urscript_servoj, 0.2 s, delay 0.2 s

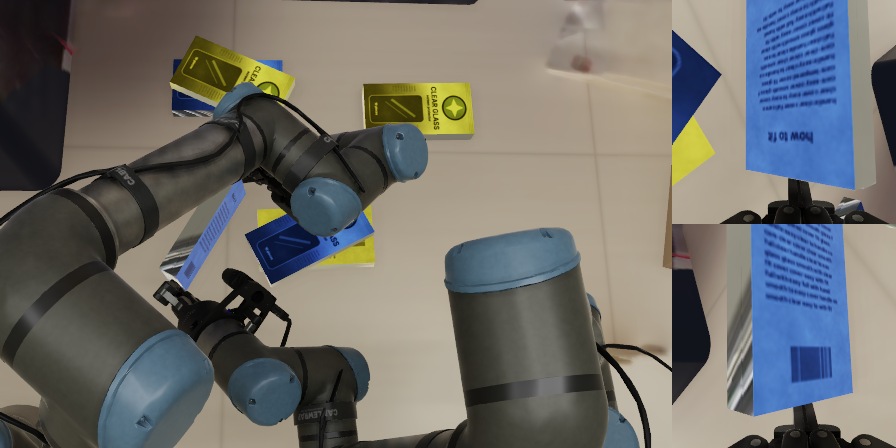R joints 6 -114 -133 9 54 120, 237 168 68, 56 46 -69, -36 -61 -70, 0. L joints -131 -120 -96 -80 128 153, 415 65 71, 12 71 -69, 35 62 70, 0. Camera 1 -1 1236, 28 -6 -96, -1 -100 6
servoj([0.1064, -1.9843, -2.3154, 0.1514, 0.9371, 2.0994]) # right
rq_move(254) # right
servoj([-2.2889, -2.1025, -1.6784, -1.3961, 2.2378, 2.6774]) # left
rq_move(254) # left

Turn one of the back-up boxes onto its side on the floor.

servoj([0.1063, -2.0209, -2.3173, 0.1853, 0.9334, 2.1028]) # right
servoj([-2.2881, -2.1224, -1.6870, -1.3756, 2.2354, 2.6790]) # left
rq_move(255) # left
